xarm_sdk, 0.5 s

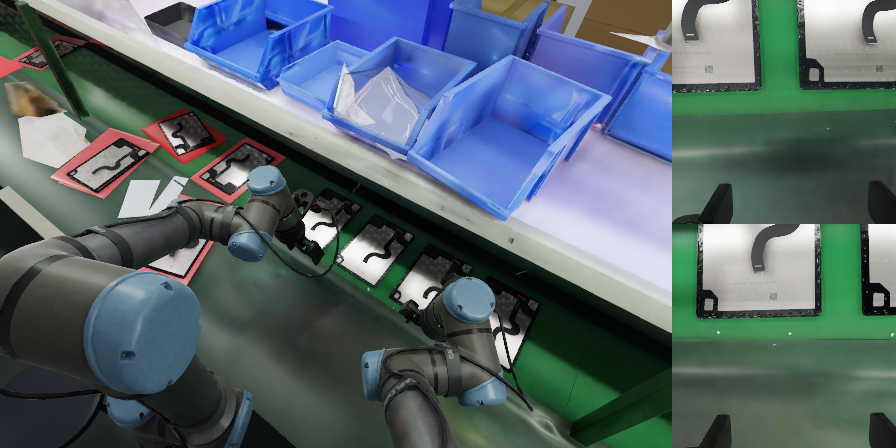R 473 -63 104, 19 15 -97, 1 -99 -15, 88. L 476 302 98, 19 -14 -97, -2 -99 14, 87. Camera 51 -115 975, 50 37 -78, 59 -80 0
right.set_servo_cartesian([472.7, -62.7, 104.5, -171.1, -10.7, -1.0])
right.set_gripper_position(850)
left.set_servo_cartesian([475.9, 301.8, 98.3, 171.6, -10.8, 0.4])
left.set_gripper_position(847)

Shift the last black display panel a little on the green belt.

right.set_servo_cartesian([452.2, -99.0, 126.4, -172.2, -12.7, -1.3])
left.set_servo_cartesian([455.6, 308.8, 120.5, 172.7, -12.8, 0.5])
left.set_gripper_position(850)
